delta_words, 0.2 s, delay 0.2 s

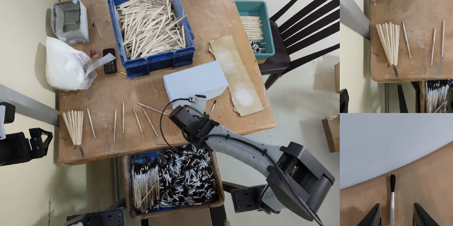R 97 728 220, 9 79 61, 99 -2 -11, 32. L -362 465 74, -6 89 44, 99 -1 15, 98. Camera 760, 0 96 29, 100 0 0

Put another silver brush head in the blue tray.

R left 2 up 4 away 5 tipaway 1 tipleft 1 open 1 L right 0 tipaway 0
